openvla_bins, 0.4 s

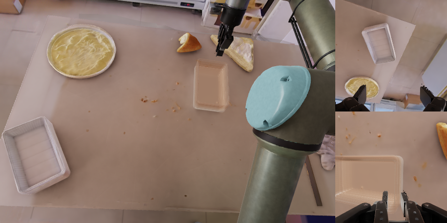R 207 -242 828, -15 70 70, 2 -70 71, 24. L -391 79 269, -24 -7 97, -96 20 -22, 87. Camera 750, 13 -41 -90

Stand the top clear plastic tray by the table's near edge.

128 132 133 128 128 128 70 128 128 128 128 128 128 253
